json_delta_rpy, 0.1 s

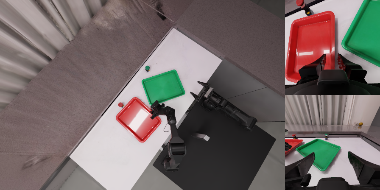R 182 -291 165, 98 -1 -19, -1 -100 -1, 100. L 340 39 67, 46 22 -86, -9 -95 -29, 36. Camera 347 167 1273, 11 -15 -98, -80 -60 0

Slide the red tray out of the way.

{"left": {"position": {"x": 2.6, "y": 1.4, "z": -5.6}, "grip": 0.35}}
